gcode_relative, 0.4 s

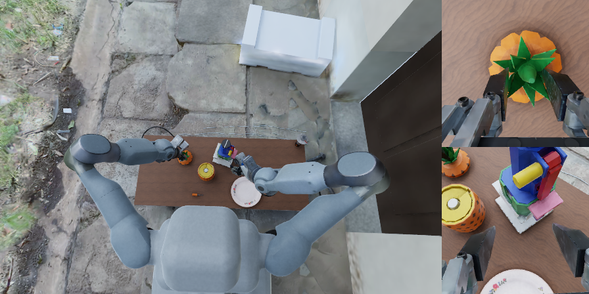R 376 -98 352, 44 37 -82, 63 -77 0, 59. L 446 193 204, 19 -15 -97, -64 -77 -1, 33. Camera 70 -38 1529, 31 1 -95, 3 -100 0

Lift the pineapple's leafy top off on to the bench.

T1 G91 G1 X0.0 Y0.0 Z0.0 A0.0 B0.0 C0.0 S60.2
T2 G91 G1 X-0.6 Y0.2 Z-7.8 A0.0 B0.0 C0.0 S11.8
